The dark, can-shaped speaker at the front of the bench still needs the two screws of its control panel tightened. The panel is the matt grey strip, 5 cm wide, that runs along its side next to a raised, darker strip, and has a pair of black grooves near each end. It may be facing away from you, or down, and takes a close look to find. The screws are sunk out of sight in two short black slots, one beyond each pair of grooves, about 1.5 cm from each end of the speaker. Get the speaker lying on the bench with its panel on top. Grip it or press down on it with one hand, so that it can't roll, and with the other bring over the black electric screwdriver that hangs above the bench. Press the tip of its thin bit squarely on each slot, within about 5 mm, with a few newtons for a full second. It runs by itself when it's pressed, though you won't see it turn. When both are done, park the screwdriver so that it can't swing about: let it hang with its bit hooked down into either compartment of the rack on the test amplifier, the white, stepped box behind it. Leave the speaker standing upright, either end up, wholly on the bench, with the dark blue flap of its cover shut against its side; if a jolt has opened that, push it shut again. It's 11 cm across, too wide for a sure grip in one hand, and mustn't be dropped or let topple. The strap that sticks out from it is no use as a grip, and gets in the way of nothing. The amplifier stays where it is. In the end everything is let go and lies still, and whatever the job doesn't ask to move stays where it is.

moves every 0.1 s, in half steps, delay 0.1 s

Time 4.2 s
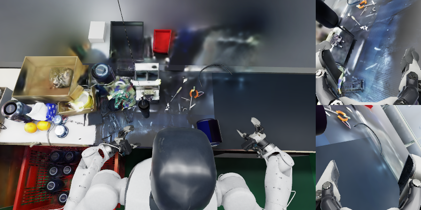C572 R609767310444511582552428546096e614747186 L472771295584520550534553422095e402741188

R486514491512490484500 L561514488517512510500e485508522
R486516491511488485500 L562510489515512509500e485510524
R485518493512488484500 L563510492519510511500
R484516492516488479500 L571510495525510514500
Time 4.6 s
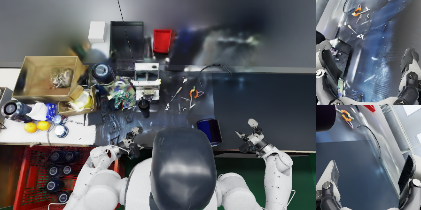C572 R607769308440511579541419543096e615746186 L482774294586521547524564427095e400743192

R485514493511490485500 L558504494518510508500
R486514491511490485500 L559504497520510509500
R485516491514488480500 L565508502525508514500
R487514494511490485500 L560504499518508508500
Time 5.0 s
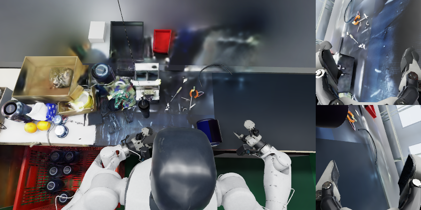C572 R604772307435511575526411536096e616746187 L494777293586523545513576437095e401748196

R487512494511490485500 L561500502518508508500
R484514492514488480500 L568506505525508514500
R485514493512490484500 L558504503520508509500
R485514493511488485500 L559504501520508509500
